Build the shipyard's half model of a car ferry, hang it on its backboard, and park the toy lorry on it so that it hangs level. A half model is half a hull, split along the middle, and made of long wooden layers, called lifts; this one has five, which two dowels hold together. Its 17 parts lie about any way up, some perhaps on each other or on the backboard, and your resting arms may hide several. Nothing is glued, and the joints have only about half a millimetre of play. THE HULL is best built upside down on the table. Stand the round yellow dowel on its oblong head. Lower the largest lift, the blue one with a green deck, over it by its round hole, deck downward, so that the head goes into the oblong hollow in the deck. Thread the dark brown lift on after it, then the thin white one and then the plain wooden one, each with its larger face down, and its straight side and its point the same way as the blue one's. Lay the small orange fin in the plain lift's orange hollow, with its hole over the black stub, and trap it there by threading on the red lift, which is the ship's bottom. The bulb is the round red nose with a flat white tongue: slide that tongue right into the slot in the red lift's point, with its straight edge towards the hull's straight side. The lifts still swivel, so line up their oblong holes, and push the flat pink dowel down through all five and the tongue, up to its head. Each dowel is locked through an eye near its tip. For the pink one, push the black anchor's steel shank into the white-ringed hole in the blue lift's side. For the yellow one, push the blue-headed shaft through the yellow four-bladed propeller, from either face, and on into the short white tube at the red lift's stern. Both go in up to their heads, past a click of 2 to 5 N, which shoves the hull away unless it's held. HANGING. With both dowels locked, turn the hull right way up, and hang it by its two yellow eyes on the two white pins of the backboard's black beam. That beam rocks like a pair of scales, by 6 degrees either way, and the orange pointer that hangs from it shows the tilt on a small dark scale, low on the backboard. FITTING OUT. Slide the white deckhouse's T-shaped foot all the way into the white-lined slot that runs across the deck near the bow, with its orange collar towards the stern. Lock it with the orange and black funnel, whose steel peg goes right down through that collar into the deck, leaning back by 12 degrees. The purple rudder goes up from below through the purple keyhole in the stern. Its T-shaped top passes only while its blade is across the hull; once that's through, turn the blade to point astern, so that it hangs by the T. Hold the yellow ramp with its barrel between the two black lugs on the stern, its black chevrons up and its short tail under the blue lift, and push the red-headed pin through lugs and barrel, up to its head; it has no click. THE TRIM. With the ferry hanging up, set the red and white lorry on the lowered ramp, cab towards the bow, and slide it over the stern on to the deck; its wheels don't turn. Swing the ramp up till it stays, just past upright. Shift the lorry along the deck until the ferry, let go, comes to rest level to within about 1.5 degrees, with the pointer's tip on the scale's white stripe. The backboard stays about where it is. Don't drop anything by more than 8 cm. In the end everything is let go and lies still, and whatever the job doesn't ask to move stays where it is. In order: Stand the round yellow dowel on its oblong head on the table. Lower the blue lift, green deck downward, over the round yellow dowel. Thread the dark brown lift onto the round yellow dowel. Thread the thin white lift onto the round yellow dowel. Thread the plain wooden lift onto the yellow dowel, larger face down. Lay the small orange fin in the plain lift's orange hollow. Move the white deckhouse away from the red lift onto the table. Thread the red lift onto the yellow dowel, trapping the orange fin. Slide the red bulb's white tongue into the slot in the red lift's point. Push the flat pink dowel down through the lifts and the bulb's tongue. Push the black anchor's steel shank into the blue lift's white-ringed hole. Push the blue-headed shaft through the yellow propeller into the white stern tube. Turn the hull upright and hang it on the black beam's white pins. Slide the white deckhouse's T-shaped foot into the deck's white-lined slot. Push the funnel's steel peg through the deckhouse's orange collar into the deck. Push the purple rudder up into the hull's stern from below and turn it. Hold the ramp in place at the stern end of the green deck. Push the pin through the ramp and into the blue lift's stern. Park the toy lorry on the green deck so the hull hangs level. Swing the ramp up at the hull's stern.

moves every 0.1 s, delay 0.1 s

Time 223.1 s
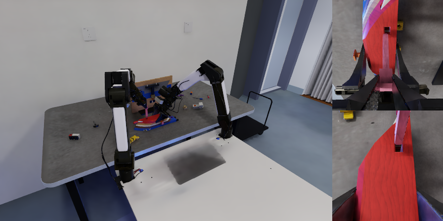C530 R484655492440571465449500586054 L475631489544586525450500587012

R499499497 L499502501
R499500497
R499500497
R499499497
R499500497
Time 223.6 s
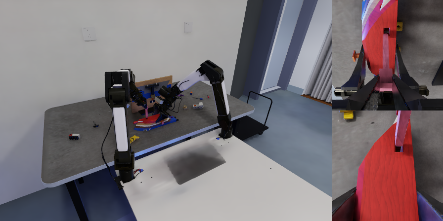C530 R484655492440571465449500586054 L475631489544586525450500587012

R499500497
R499499497
R499499496
R499500497
R499500497
R499499497
R499499497
R499500497 L500501500
R499499497 L500502500
R499500497 L500502500
R499500497 L499502501
R499499497 L499502501
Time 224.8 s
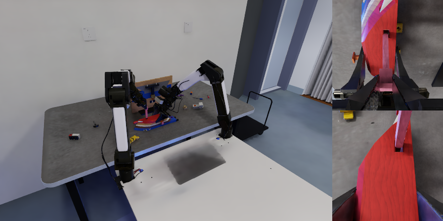C530 R484655492440571465449500586054 L475632489544586525450500587013

R499499497 L500503500
R499500497 L500504500
R499500497 L500504500
R499499497 L500504501
